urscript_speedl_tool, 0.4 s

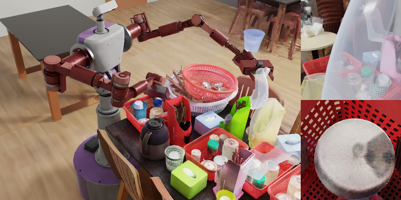R 58 1193 1754, 22 85 49, 92 0 -40, 61. L 583 875 1482, 4 1 -100, -100 0 -4, 91. Camera 1281, 0 56 83, 100 0 0

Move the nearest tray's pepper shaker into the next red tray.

speedl(in_tool([-0.002, 0.002, 0.003, -0.01, 0.00, 0.00]), a=5) # right
rq_move(154) # right
speedl(in_tool([-0.008, 0.013, 0.044, 0.00, 0.01, 0.00]), a=5) # left
rq_move(1) # left
